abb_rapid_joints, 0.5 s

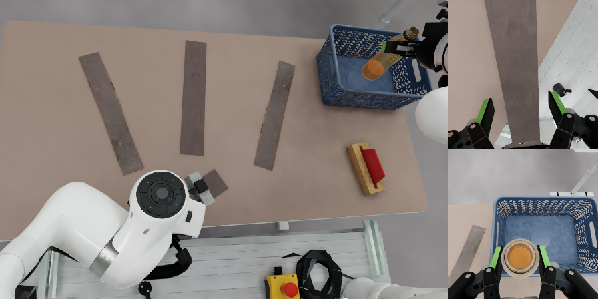R joints 1 -15 3 -133 -5 157 12, 610 -370 269, 62 -1 -78, -1 -100 0, 52. L joints -34 -35 -9 -166 -5 131 23, 236 201 49, 0 0 -100, -84 -54 0, 80. Camera 146 208 857, 31 -21 -93, -5 -98 20
T_ROB_R: MoveAbsJ [0.5,-15.3,3.4,-133.3,-5.1,156.5,11.6], vmax, fine, tool0;
T_ROB_R: g_MoveTo 52.0;
T_ROB_L: MoveAbsJ [-34.1,-34.6,-8.9,-166.1,-4.6,131.3,22.6], vmax, fine, tool0;
T_ROB_L: g_MoveTo 80.0;

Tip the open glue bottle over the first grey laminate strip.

T_ROB_R: MoveAbsJ [2.5,-3.1,-2.7,-137.5,2.5,175.7,0.3], vmax, fine, tool0;
T_ROB_R: g_MoveTo 12.4;
T_ROB_L: MoveAbsJ [-34.1,-34.5,-8.9,-166.1,-4.6,131.4,22.6], vmax, fine, tool0;
T_ROB_L: g_MoveTo 80.6;
